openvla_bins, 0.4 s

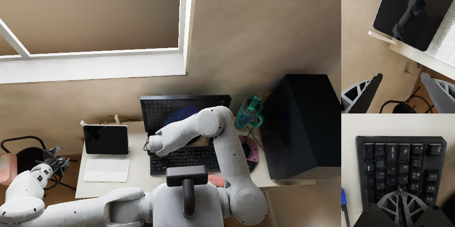R -36 262 1141, 5 48 87, -6 -87 49, 0. L -553 209 1031, 2 -28 96, 42 87 24, 70. Camera 1176, -1 -48 -88

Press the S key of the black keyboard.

121 132 116 128 128 128 0 128 128 128 128 128 128 218
